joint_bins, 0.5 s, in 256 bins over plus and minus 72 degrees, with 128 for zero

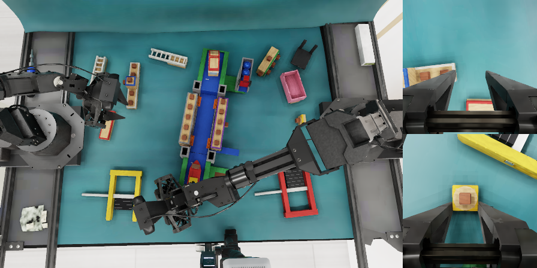R joints 19 45 -19 1 34 -2, -217 122 16, -18 46 -87, 93 37 0, 30. L joints 33 -25 67 -41 31 75, 67 239 73, -7 -49 -87, -99 17 -1, 38. Camera -164 7 800, 21 0 -98, -2 -100 0

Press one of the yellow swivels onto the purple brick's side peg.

128 120 129 128 136 128 63 128 128 128 128 128 128 148
